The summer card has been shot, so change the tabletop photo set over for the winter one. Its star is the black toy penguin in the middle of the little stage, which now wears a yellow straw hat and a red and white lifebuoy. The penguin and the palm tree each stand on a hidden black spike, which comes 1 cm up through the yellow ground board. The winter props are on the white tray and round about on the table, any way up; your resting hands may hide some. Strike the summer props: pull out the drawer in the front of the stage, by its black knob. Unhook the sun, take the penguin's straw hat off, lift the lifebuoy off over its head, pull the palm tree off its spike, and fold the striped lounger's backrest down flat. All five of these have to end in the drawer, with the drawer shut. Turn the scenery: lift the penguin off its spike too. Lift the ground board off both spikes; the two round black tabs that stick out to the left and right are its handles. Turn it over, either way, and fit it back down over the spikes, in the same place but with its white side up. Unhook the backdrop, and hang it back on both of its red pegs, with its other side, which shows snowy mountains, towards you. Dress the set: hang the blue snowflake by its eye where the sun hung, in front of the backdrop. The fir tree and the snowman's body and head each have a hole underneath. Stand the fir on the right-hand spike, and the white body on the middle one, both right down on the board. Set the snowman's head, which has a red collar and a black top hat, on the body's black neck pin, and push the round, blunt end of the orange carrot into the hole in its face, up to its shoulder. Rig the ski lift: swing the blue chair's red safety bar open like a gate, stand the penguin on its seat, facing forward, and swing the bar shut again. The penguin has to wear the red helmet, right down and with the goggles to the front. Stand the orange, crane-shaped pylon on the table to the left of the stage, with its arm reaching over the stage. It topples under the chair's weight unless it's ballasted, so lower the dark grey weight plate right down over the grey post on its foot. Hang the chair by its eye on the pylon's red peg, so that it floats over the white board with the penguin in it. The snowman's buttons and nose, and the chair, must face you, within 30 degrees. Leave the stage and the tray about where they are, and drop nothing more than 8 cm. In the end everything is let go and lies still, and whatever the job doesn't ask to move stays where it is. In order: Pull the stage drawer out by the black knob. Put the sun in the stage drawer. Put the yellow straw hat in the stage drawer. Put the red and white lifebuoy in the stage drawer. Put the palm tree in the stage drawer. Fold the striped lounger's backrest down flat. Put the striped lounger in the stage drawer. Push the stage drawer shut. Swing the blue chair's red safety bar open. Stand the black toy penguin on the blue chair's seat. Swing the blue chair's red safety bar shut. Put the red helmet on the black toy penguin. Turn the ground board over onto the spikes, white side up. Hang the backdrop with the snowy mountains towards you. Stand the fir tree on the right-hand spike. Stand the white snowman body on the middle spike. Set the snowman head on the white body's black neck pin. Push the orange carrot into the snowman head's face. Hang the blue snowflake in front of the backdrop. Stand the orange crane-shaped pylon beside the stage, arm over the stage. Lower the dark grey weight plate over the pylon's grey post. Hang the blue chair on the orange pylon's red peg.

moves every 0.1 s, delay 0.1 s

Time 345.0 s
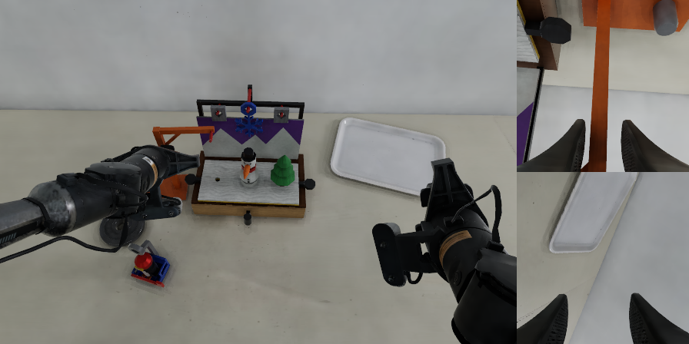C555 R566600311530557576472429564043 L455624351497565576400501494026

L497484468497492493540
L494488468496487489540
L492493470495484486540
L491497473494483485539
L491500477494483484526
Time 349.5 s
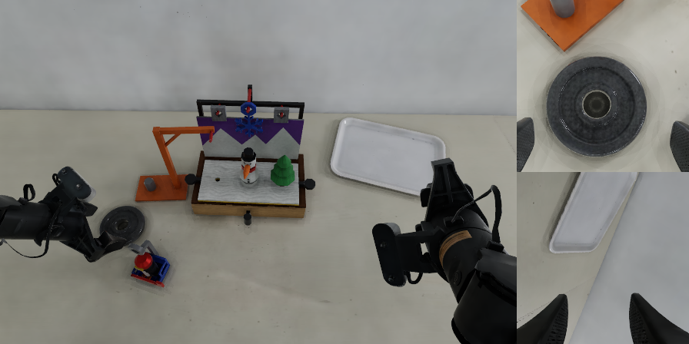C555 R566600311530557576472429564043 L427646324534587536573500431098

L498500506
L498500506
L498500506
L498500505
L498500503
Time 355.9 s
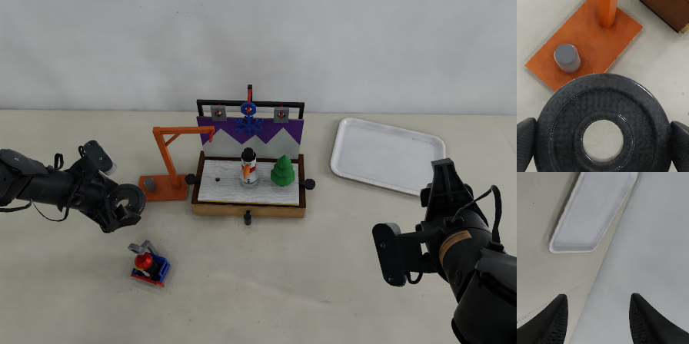C555 R566600311530557576472429564043 L434643338539587531562500422094

L513479530502514499490
L510485525502512499490
L508486522503509499490
L507486520504507499490
L506485518505506500490
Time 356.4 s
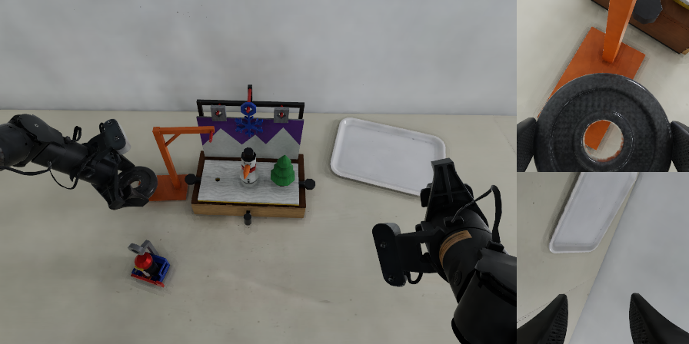C555 R566600311530557576472429564043 L438642346544587522548498412094

L506484517505506500490
L505483516505506499490
L505482516505505499490
L505482516505505499490
L505481514505504499490
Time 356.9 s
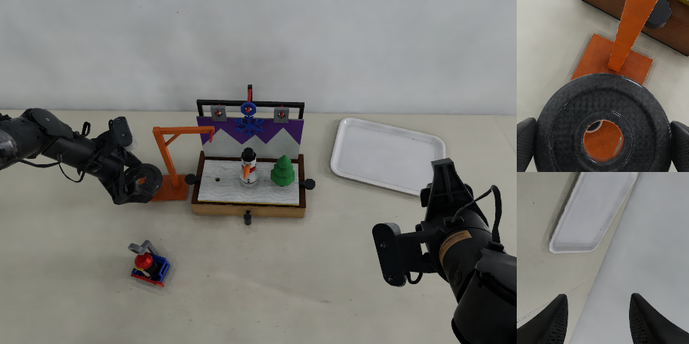C555 R566600311530557576472429564043 L440645350545587518542497409094

L504480511505503499490
L503479509505502499490
L502479509505501499490
L502479509505501499490
L502479509505501499490
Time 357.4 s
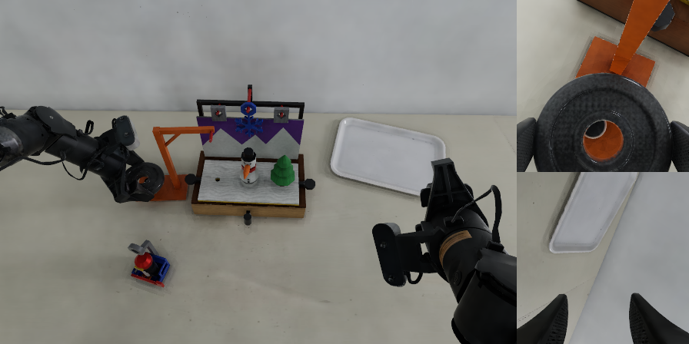C555 R566600311530557576472429564043 L441645351546587517539497408094

L502481508505501499490
L501485505504500499490
L501490503
L501495502
hold
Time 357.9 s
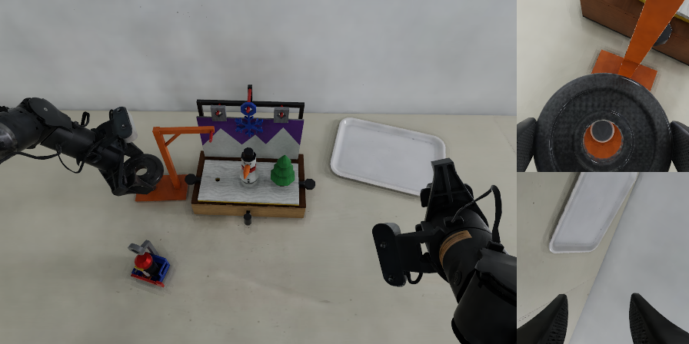C555 R566600311530557576472429564043 L441641353546586520538501408094

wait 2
L501504501
L502507501499500500490
L501511501
L501514501
L501515501
L500515501
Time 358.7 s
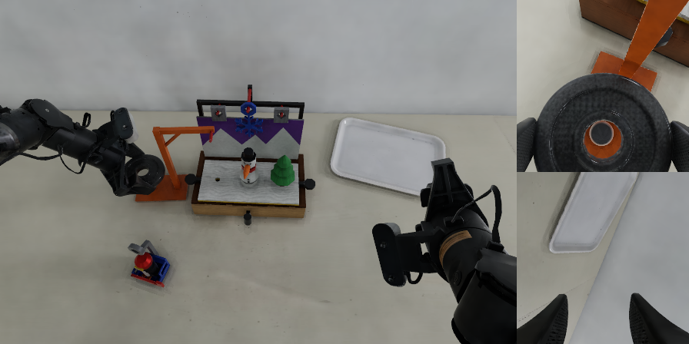C555 R566600311530557576472429564043 L442642353547586520538500408094

L500515501
L500516501
L500515500
L500513498
L500511498
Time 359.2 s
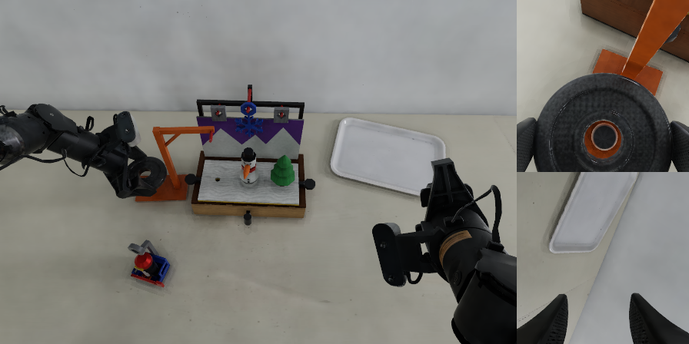C555 R566600311530557576472429564043 L442644354547586520538501407094

L500510498
L500509498
L500509498
L500507498
L500505498
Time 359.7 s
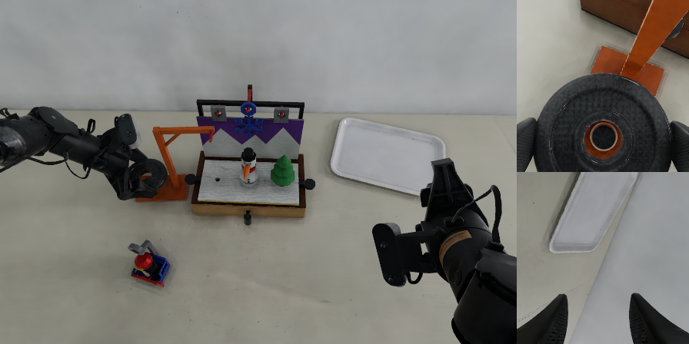C555 R566600311530557576472429564043 L442646354547586520538500408094

L500502499
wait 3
L500502500
L500505501
L500507501
L500509500
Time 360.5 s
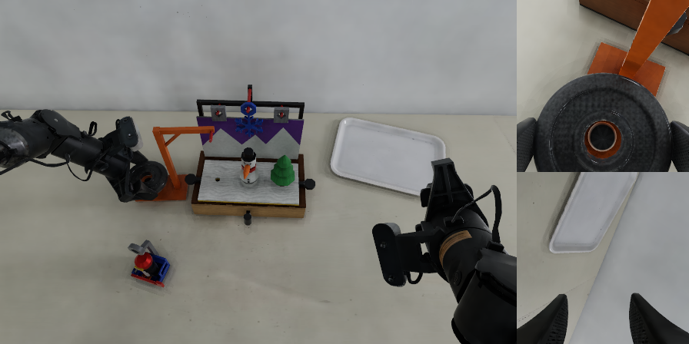C555 R566600311530557576472429564043 L442648354547586520538500408094

L500507500
L500507500
L500507500
L500506500
L500507500
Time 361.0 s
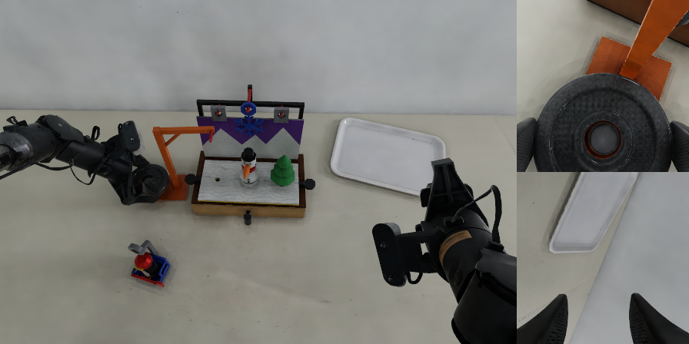C555 R566600311530557576472429564043 L442651354547586520538500408094

L500508500
L500507499
L500507499
L500508499
L500506500
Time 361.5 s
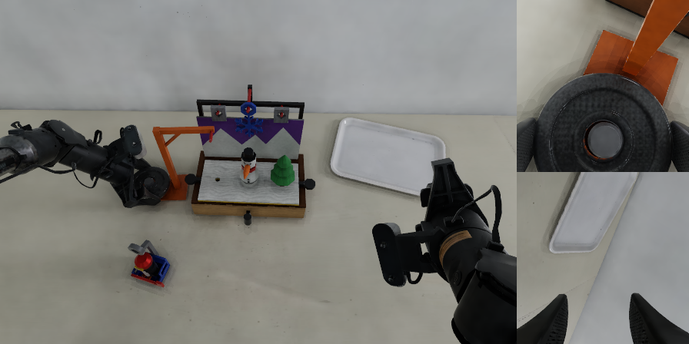C555 R566600311530557576472429564043 L442654354547586520539501408094

L500507500
L500508500
L500507500
L500507499
L500507498
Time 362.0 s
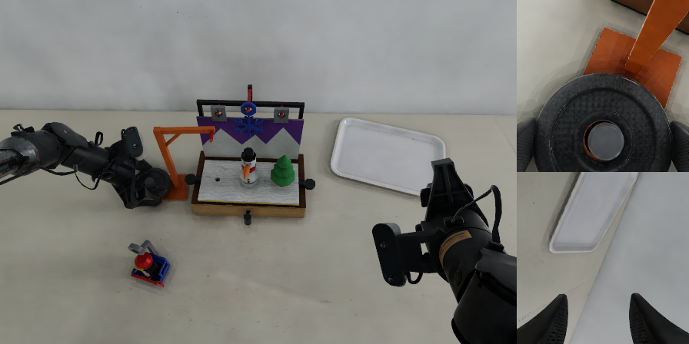C555 R566600311530557576472429564043 L442655354547586520538501408094

L500507498
L500507498
L500507498
L500507498
L500506498
L500506498
L500505498
L500505498
L500500500500500500490
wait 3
L500500500500500500514
L500500500500500500506
L500500500500500500505
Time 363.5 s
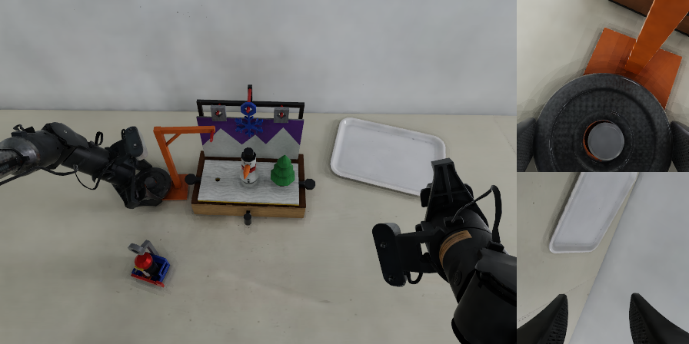C555 R566600311530557576472429564043 L442655354547586521539501408096

L500498499
L499496499
L499496499
L494488496
L489479493
L487471487499500500500
